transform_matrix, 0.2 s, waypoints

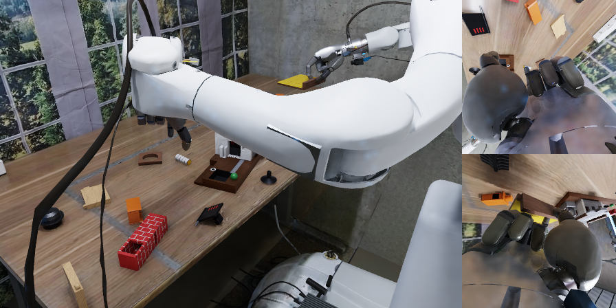R 436 -345 167, 11 50 -86, -98 21 -1, 9, tips -63 -151 225, -62 -168 225, -38 -144 129, -10 -143 128, 2 -156 117. L 456 361 201, 0 1 -100, 94 -34 0, 63, tips -73 127 224, -72 203 225, -30 148 125, -9 148 127, 6 160 114. Camera -58 863 550, 51 -71 -48, -81 -58 0
right matrix: -0.174 -0.978 0.113 0.436 -0.841 0.208 0.499 -0.345 -0.512 -0.008 -0.859 0.167; gripper: 0.009; thumb: -0.063 -0.151 0.225; index: -0.062 -0.168 0.225; middle: -0.038 -0.144 0.129; ring: -0.010 -0.143 0.128; little: 0.002 -0.156 0.117
left matrix: 0.344 0.939 0.003 0.456 0.939 -0.344 0.011 0.361 0.011 -0.001 -1.000 0.201; gripper: 0.063; thumb: -0.073 0.127 0.224; index: -0.072 0.203 0.225; middle: -0.030 0.148 0.125; ring: -0.009 0.148 0.127; little: 0.006 0.160 0.114

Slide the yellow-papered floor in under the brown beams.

right matrix: -0.023 -0.999 0.029 0.410 -0.858 0.035 0.513 -0.265 -0.514 -0.013 -0.858 0.177; gripper: 0.000
left matrix: 0.343 0.939 0.004 0.457 0.939 -0.343 0.010 0.361 0.011 0.000 -1.000 0.201; gripper: 0.066; thumb: -0.073 0.128 0.225; index: -0.071 0.202 0.225
